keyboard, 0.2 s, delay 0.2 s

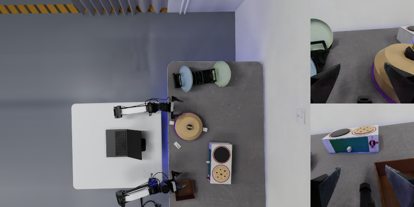R 187 1893 -576, 94 28 21, 17 17 -97, 88. L 176 1870 -34, 96 27 -2, -4 4 -100, 88. Camera 2005, -1 100 0, 100 1 0

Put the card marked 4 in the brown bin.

R> d3 r7 w23 k2 q4 j1 x33 L> d1 r4 s1 i1 e2 j3
